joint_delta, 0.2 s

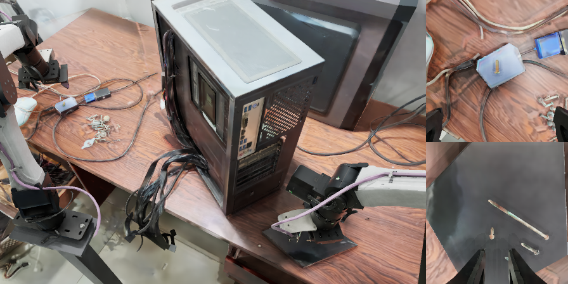R joints 68 102 62 -50 0 -42, 114 -195 49, 0 0 -100, 94 34 0, 18. L joints 27 110 89 -54 0 2, 380 662 128, 23 11 -97, 42 -91 0, 89. Camera -244 -18 827, 60 14 -79, 23 -97 0

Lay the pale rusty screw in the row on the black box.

R506519494519497541501 L500500500500500500501
